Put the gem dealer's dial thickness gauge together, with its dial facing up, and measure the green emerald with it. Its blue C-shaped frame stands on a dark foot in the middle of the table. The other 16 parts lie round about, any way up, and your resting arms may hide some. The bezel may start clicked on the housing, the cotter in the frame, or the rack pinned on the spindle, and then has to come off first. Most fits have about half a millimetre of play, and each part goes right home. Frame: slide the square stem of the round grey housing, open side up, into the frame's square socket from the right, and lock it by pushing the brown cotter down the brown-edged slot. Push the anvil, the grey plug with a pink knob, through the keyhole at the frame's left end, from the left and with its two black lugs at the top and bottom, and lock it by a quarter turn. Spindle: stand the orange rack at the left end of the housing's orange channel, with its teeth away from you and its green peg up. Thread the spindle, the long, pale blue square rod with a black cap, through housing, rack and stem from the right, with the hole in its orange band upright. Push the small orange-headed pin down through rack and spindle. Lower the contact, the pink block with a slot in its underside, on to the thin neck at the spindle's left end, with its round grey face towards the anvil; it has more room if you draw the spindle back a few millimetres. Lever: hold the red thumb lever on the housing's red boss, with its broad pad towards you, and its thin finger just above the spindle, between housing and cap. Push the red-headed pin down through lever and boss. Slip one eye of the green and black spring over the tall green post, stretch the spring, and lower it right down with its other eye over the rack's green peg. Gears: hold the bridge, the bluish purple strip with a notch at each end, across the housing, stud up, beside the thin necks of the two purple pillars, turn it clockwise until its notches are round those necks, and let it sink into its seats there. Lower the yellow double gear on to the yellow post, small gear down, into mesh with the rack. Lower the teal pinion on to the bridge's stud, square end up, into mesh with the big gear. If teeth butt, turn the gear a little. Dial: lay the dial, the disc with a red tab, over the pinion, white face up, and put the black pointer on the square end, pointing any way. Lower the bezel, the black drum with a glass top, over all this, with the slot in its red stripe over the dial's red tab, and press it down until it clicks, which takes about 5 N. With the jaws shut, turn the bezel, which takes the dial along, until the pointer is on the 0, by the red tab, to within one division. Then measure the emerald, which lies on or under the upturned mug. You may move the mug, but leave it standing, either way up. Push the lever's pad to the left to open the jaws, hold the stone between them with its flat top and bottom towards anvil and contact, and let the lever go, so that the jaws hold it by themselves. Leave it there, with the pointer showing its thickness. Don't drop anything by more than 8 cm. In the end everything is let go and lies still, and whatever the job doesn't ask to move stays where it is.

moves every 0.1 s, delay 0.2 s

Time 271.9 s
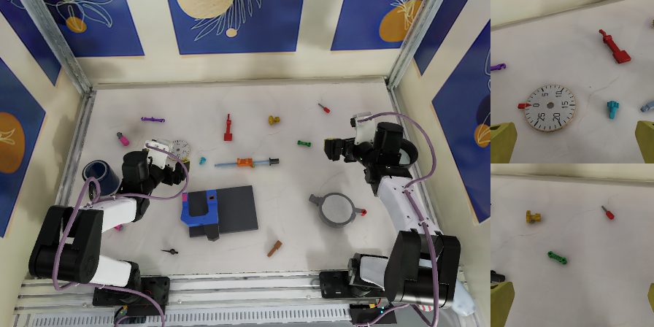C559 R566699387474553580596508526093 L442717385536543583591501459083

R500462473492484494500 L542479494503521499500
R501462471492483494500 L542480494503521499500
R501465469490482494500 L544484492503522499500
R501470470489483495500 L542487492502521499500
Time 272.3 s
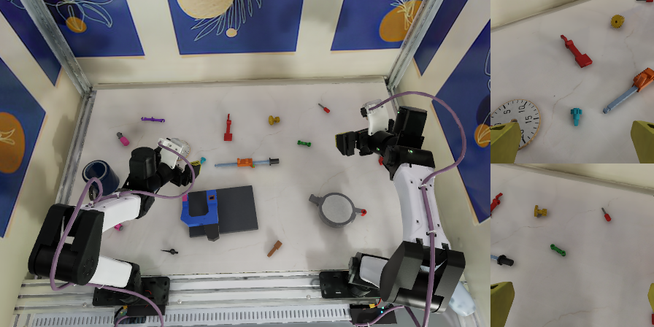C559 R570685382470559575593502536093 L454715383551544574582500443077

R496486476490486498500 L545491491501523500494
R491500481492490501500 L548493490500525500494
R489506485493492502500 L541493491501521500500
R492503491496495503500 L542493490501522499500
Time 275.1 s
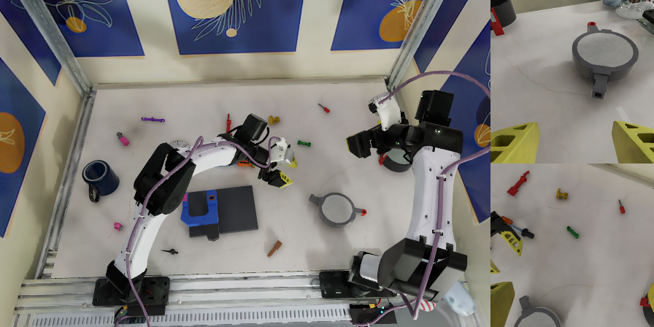C559 R570676374462568562586502551093 L533722367585542469467499406048

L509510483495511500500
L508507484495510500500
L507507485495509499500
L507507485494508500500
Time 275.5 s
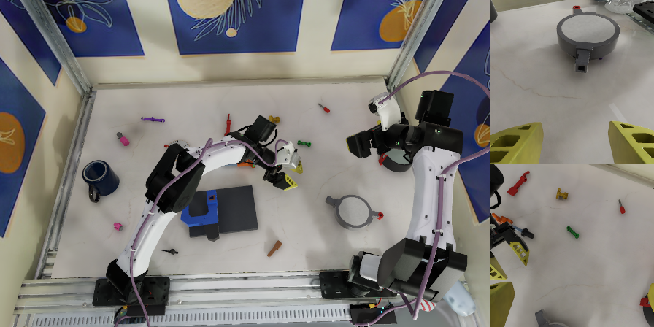C559 R570676374462568562586502551093 L537726365582543462459498409045

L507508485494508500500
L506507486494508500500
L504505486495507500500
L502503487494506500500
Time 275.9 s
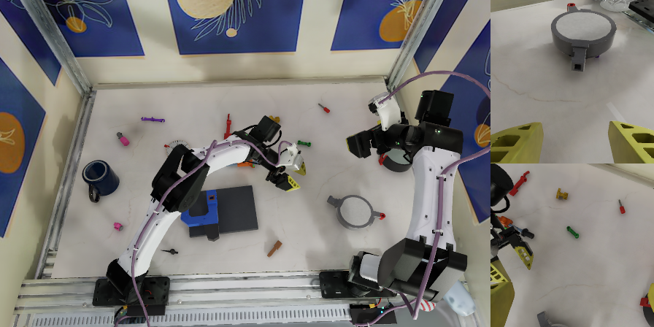C559 R570676374462568562586502551093 L539727364580543459455498411045

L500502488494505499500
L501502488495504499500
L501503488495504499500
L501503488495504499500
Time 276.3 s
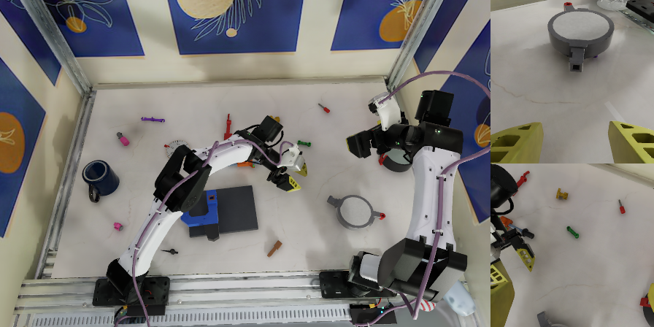C559 R570676374462568562586502551093 L540728364579543457454497411045

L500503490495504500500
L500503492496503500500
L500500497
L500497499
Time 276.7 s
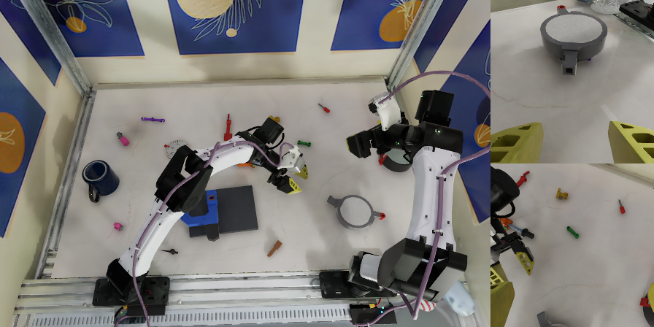C559 R570676374462568562586502551093 L540728361578541453451495413045

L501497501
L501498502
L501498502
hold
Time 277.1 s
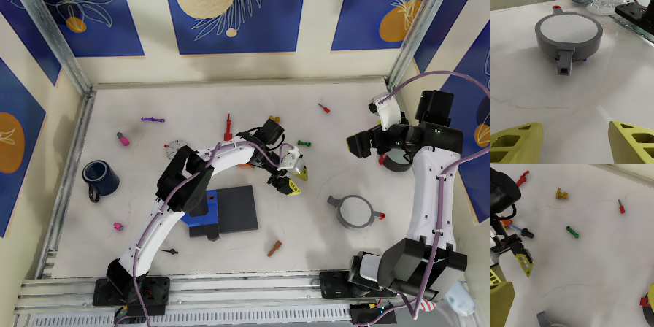C559 R570676374462568563586502551093 L540728361578540452450493414045

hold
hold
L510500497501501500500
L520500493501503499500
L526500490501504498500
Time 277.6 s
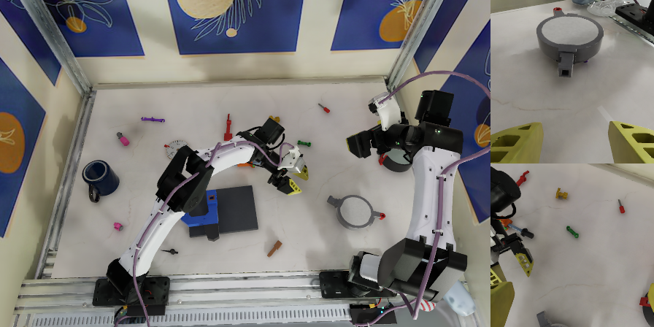C559 R570676374462568563586502551093 L540728361578540452450494414045

L525503488500504499500
L519504490499503500500
L511503496
L508502498
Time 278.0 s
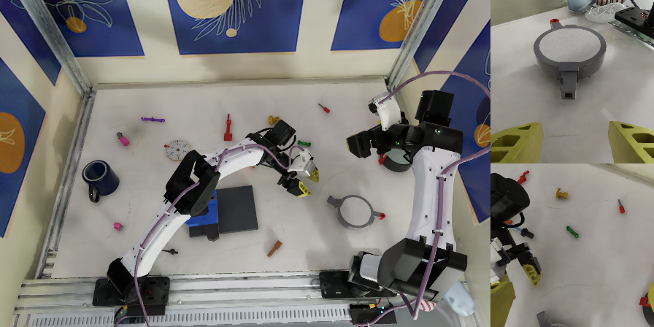C559 R570676374462568563586502551093 L547727358577539450446499416045

L507502498497500501500
L509502497
L509503495
L509503494497501502500
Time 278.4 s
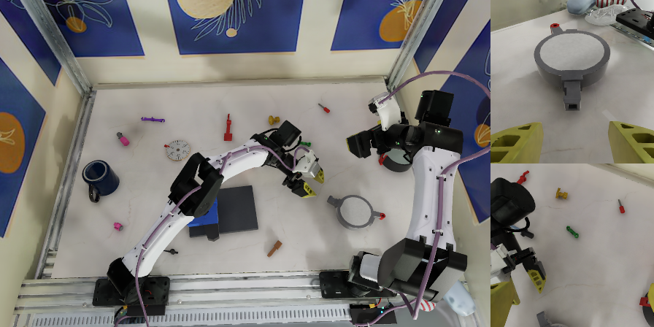C559 R570676374462568563586502551093 L551727357577538448444501417045

L509502495
L508502496
L503504496497500502500
L501504498497499502500
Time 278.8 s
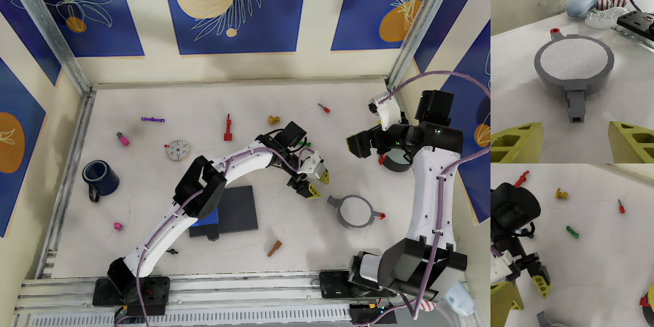C559 R570676374462568563586502551093 L555727356576538447442502418045

L500504499497499502500
L500503500497499502500
L500503500497499502500
L500503500497499502500
L499503500498499502500
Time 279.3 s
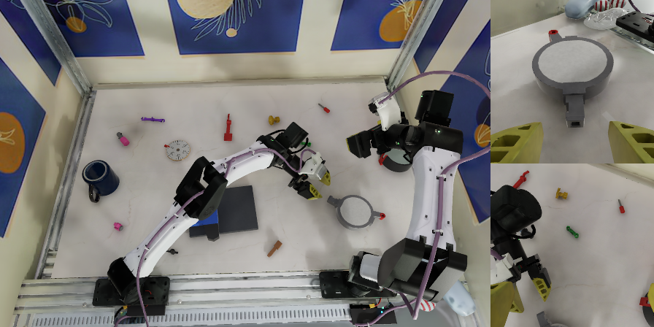C559 R570676374462568563586502551093 L555727355576538447442501419045

hold
hold
hold
L505504499500499499500
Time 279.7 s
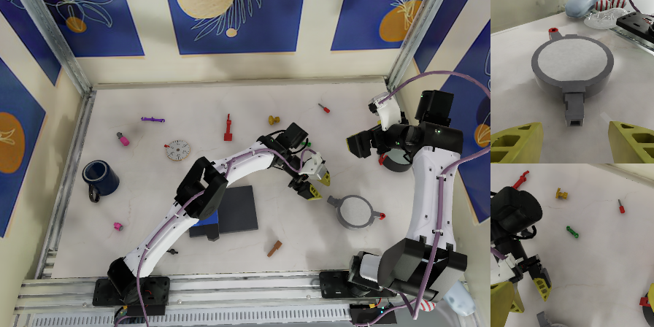C559 R570676374462568563586502551093 L555728355575538446442499418045

L510507498501498498500
L513511495
L513516492
L511515493
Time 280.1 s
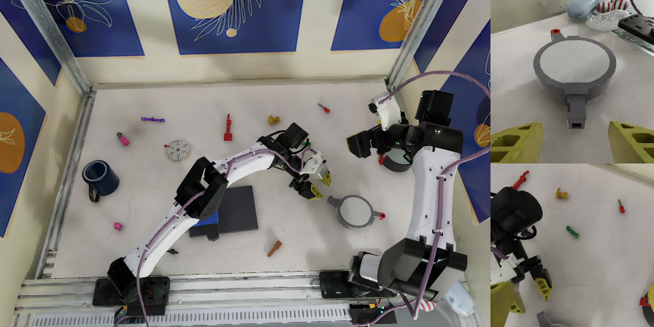C559 R570676374462568563586502551093 L556728355576537447443498418045

L509515496502499500500
L507515499
L507514500503498500500
L509512501503498499500
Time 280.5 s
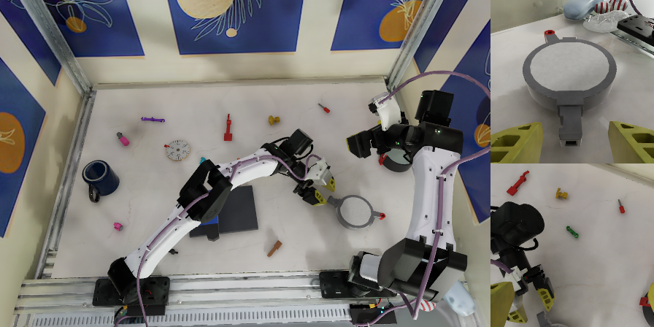C559 R570676374462568563586502551093 L559730352576536446442498418045

L510509500504498499500
L508509501504498499500
L507509501504498499500
L508509501504498499500
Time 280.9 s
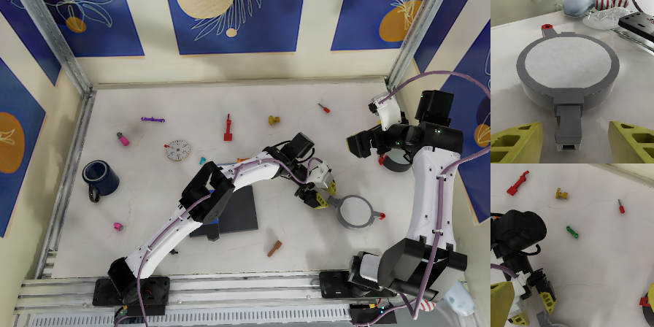C559 R570676374462568563586502551093 L560733351576536445443496418045

L506509502504498500500
L505509502504498500500
L504507503505498500500
L504504504505498499500
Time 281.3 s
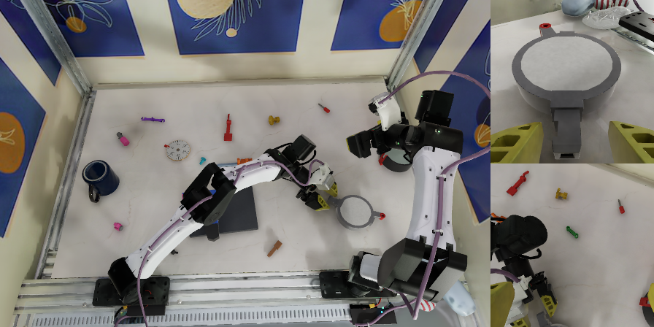C559 R570676374462568563586502551093 L561735349575535445442495418045

L504504505505498499500
L504504505505498499500
L503503504504499499500
L502503502
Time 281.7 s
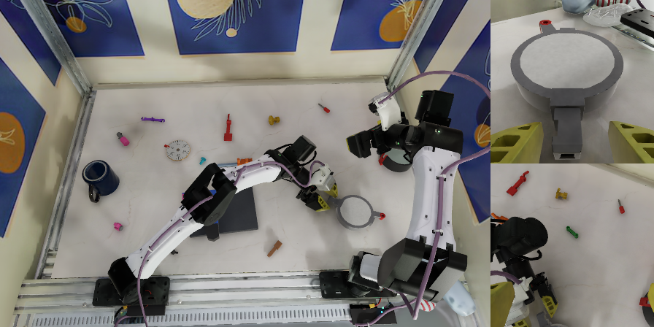C559 R570676374462568563586502551093 L562735350576536446443496418045

L501503501
hold
hold
hold
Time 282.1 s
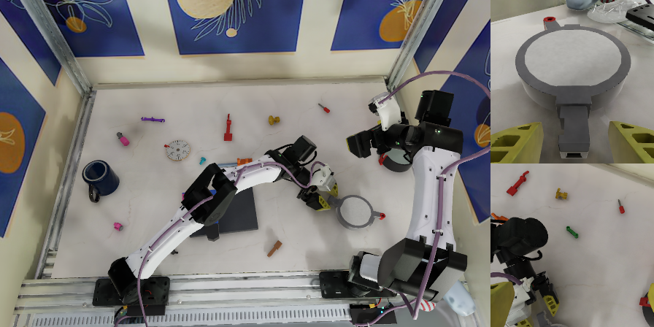C559 R570676374462568563586502551093 L562736350576537447444498417045

hold
hold
hold
hold
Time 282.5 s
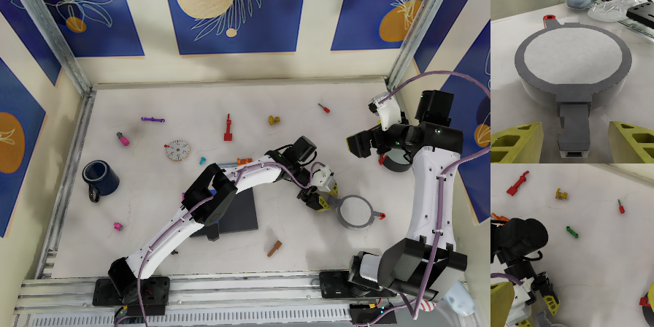C559 R570676374462568563586502551093 L562737350576538447444498417045

hold
hold
hold
hold
L500498500
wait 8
L500499500500500500460
L500499500500500500460
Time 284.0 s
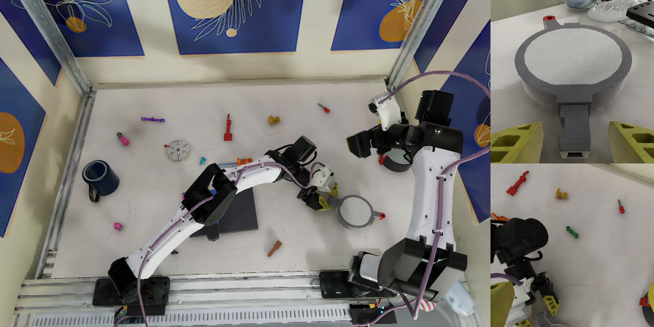C559 R570676374462568563586502551093 L562736350576538447444499417045

L500499499500500500477
L500499500500500500483
L500499500500500500483
L500499500500500500483
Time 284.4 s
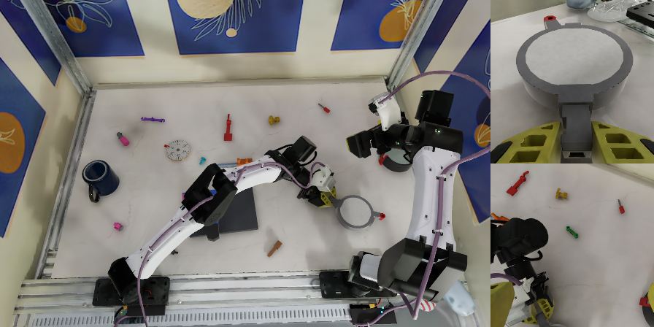C559 R570676374462568563586502551093 L562736350576538447444499417018

L500493500
L500487500
L495479501
L490472502
L485464504
L479457505
L484458504
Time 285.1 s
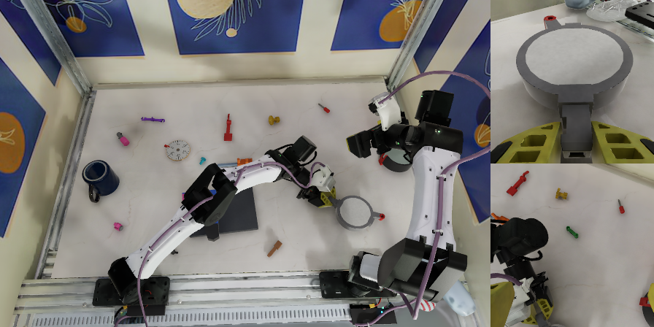C559 R570676374462568563586502551093 L562736350576538447443498418018

L489460507501500496490
L493465507502500496490
L494470505501500496490
L495470504501500496490
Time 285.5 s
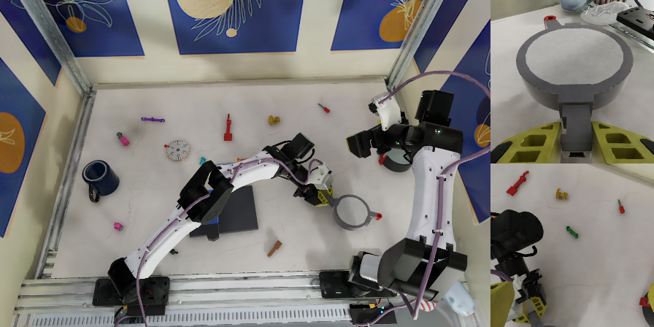C559 R570676374462568563586502551093 L559733350574540446443495418018

L496469505502500495490
L497471504502500495490
L498477503501500496490
L499487500
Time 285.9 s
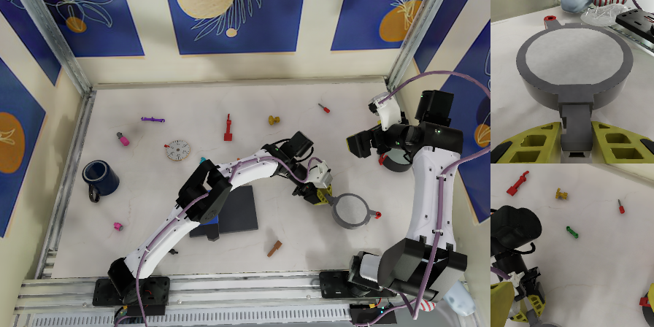C559 R570676374462568563586502551093 L558730350575540447444496418018

L500498498
L500506498
L500506499
L501505499
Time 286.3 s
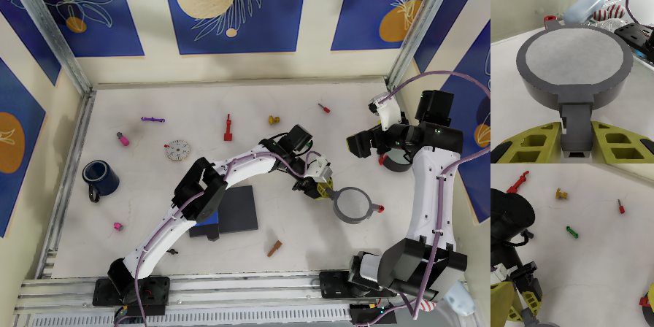C559 R570676374462568563586502551093 L557724351576538447443499418018

L501505499
L501504500
L501503500
L501503500
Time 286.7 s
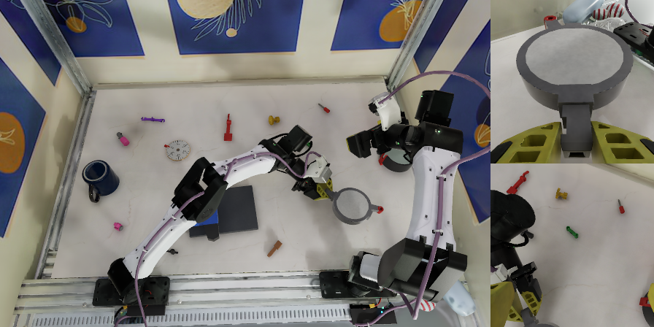C559 R570676374462568563586502551093 L557724351576538447443498418018

L501503500
L501503500
L501503500
L500503500
L493497503493497502490
L486491506486494504490
L480485508480491506490
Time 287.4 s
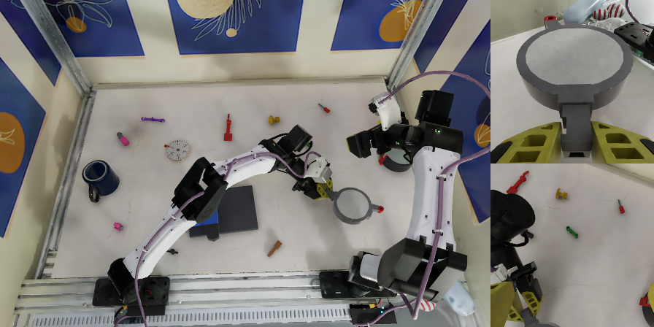C559 R570676374462568563586502551093 L557724351576537447443499418018

L478469514479489505490
L481454517480488502490
L483447517481489500490
L483450514480489501490
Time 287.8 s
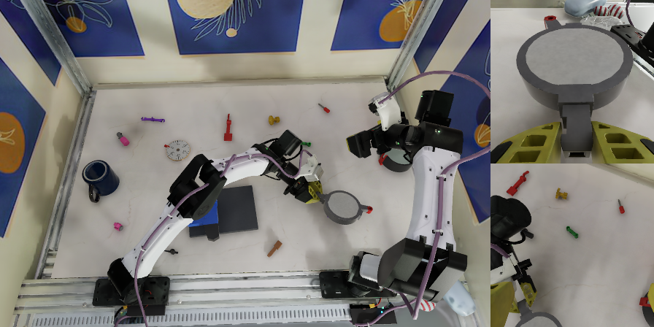C559 R570676374462568563586502551093 L551729352577534446452475416018

L482458512479489502490
L481463511478489503490
L481465513478489504490
L482463514479489503490
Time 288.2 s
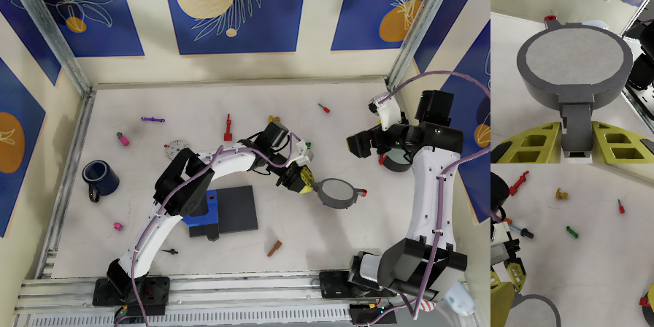C559 R570676374462568563586502551093 L544720356582526449464455418018

L481461515479489503490
L481460514479489503490
L481461514480488503490
L481462514480488503490
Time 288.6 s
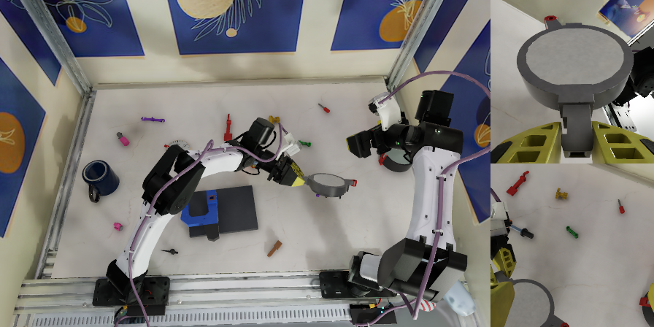C559 R570676374462568563586502551093 L538716358586521453475436427018

L481464514480488503490
L481464516481488503490
L480465516481488504490
L480465516481487504490
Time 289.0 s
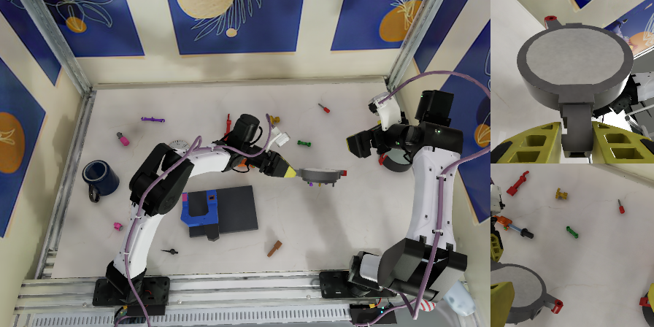C559 R570676374462568563586502551093 L531709362590515459489417446018

L480466515481487504490
L480468515481487504490
L480470516480487504490
L480471516480486505490
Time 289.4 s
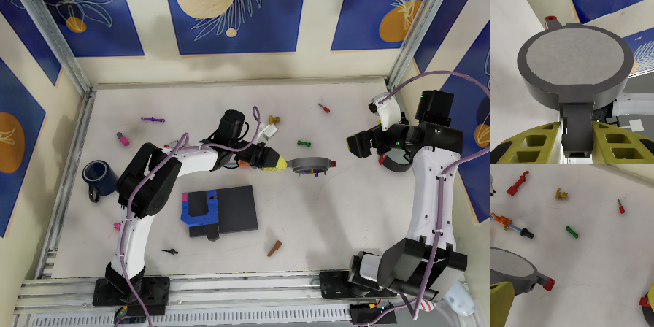C559 R570676374462568563586502551093 L524703365593513465500406466018

L479472517480486505490
L479472517481486505490
L479473518481485506490
L479475517480485506490
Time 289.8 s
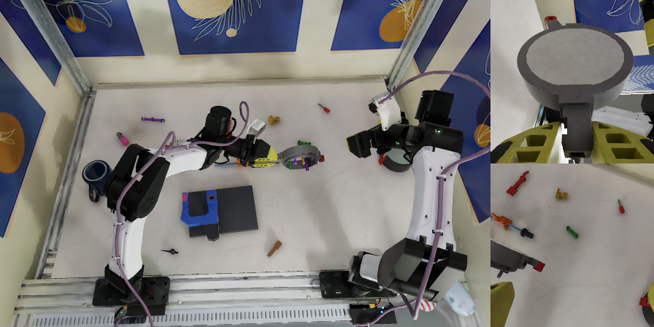C559 R570676374462568563586502551093 L517698368595511472509401490018

L479478517479484507490
L478482517477484508490
L478484518476483509490
L477486518476483510490
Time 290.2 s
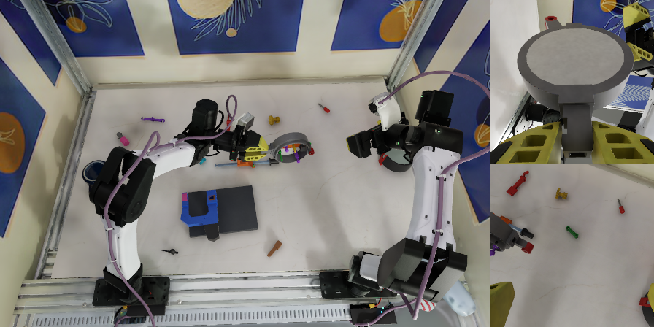C559 R570676374462568563586502551093 L511692371597511478513401511018

L477486517476483510490
L476487517476483510490
L476485518477483510490
R484498500502496502491 L479485517479484509490
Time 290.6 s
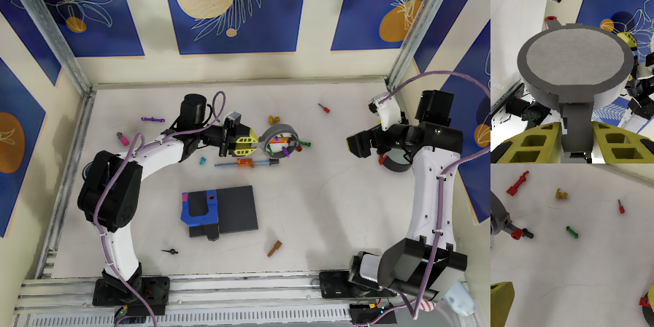C559 R570676374462568563586502551093 L505688374598514485518407533018

R469497499504493504491 L481482517482486508490
R458496498505490506495 L484481515485487507490
R451493496506489508483 L484481514487488507490
R450488496508489509483 L483481513487488507490
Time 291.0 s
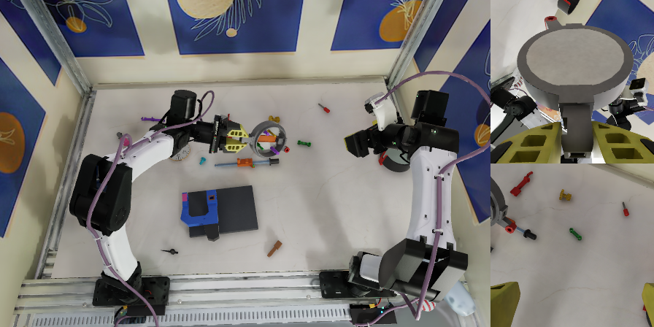C559 R568676375460568562585502553085 L498687377598519492520420556018

R450487496509489510491 L483481513487488507490
R450488496509489510487 L482482513487488507490
R450489497509489510487 L482482512487488507490
R453489498509489510493 L482483511487489507490
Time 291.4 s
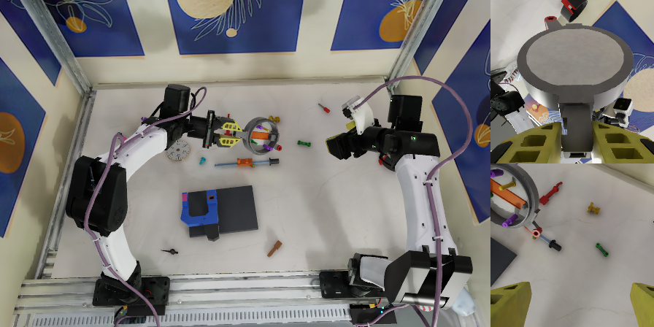C559 R552678374448562558577504564066 L494685380597523496519432571018

R466488498508492509500 L486484508491491506490
R472487499507494508490 L488486507492492506490
R474487498507494507490 L489488506493492506490
R472489496507493507495 L489488506494492505490
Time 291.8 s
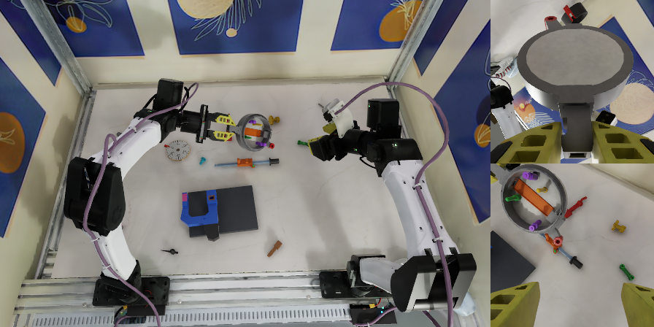C559 R540678374439556555570506571054 L490682383596527499517443580018

R476490495506494507500 L489489507495493505490
R480490495505495506500 L490489506496493505490
R482488496505496505500 L491488506498494504490
R483488495505495505500 L492490506498494504490
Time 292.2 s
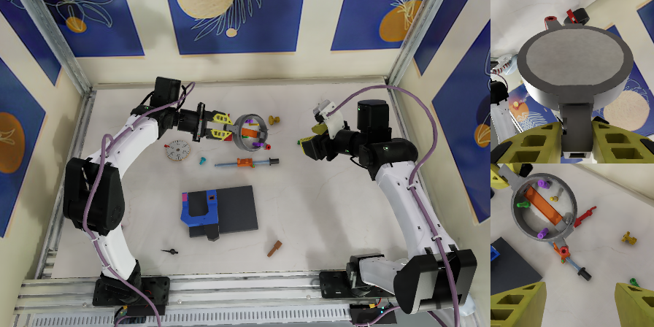C559 R534679374435553554566506574047 L488682383596529500515449585018

R484490495504496505500 L492490506498494504490
R485492495504496505500 L492489506498495504490
R485493495503496505500 L493489506499495504490
R488492495503496504500 L494490506500495504490
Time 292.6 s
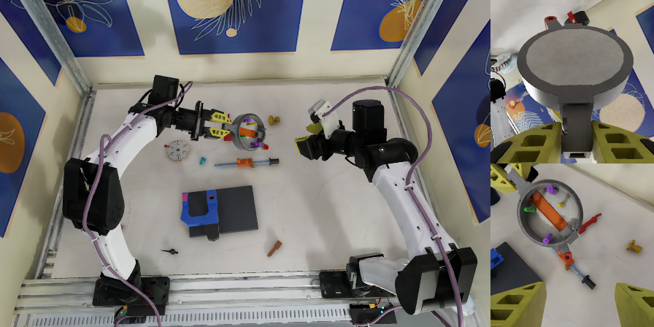C559 R530678374432550553564506577047 L487681384595531501514454587018

R491491495503497503500 L494493505500496504490
R493492495502497503500 L495494505500496504490
R493492495502498503500 L495493506501496503490
R493492495502498503500 L495494506501496503490
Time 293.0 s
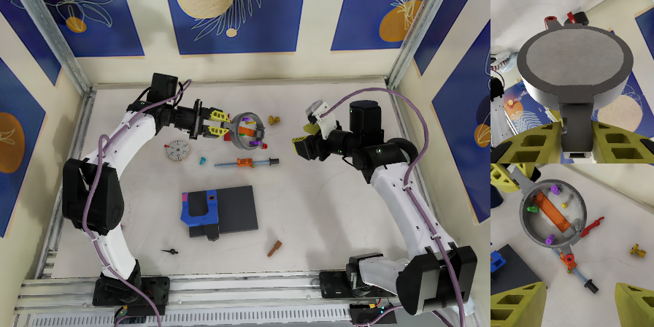C559 R528678374430548553563506577047 L486680384595531501514455588018

R493493495502498503500 L496495505501497503490
R495493495502498503500 L497496503501498502490
R497495496 L499497501
R498496498
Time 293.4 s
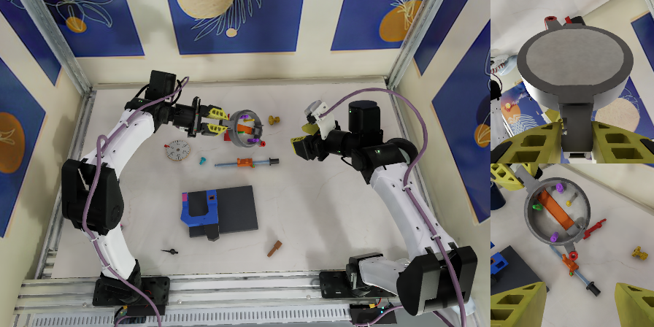C559 R527677374430547553562506578047 L485679385594533503513455588018

R499499499
hold
hold
hold
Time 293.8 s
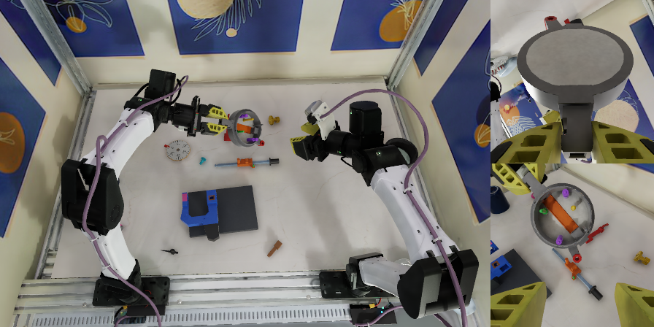C559 R527676373428545553561506579047 L485679386594534504512455589018

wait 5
R485503499502496501489 L495497501496498501490
R470505498504493503489 L490496503491496502490
R461507499505490505494 L487494505487494503490
R459508503505491506481 L490497504489495503490
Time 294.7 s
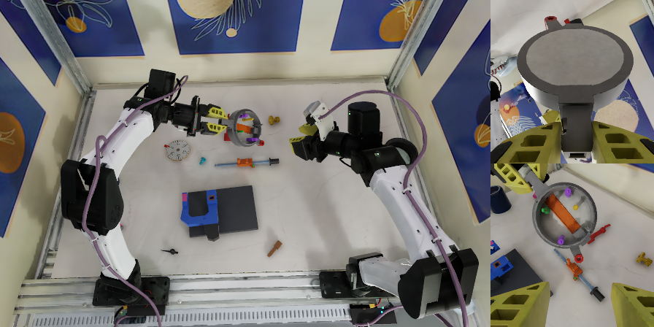C559 R524677372426544551559506581039 L484678386594535505512456589018

R461508508505493507482 L495505501491497503490
R463510509505493506491 L499512499492498502490
R473507510504496505500 L500512500493499502490
R479504513504498504500 L500511501494499501490
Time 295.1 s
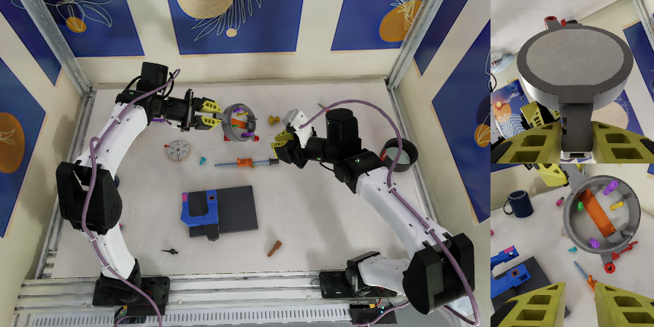C559 R510680369418538543548505588019 L481674387593536507509460591018

R482504514503500503500 L500511501495499501490
R483507514 L501510501496499501490
R486509513 L501510501496500501490
R490509514 L500510501497500501490
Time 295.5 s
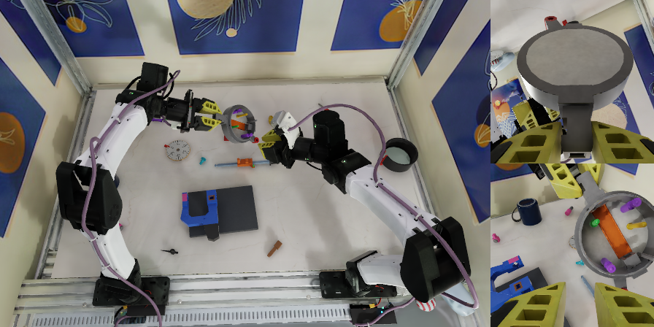C559 R503680370414532539543504590019 L481675387593536507508463592018

R493508515500503499500 L501509501
R493508515500504499500 L501508501
R493508515500504499500 L501507501
R492506515500503499500 L501505500
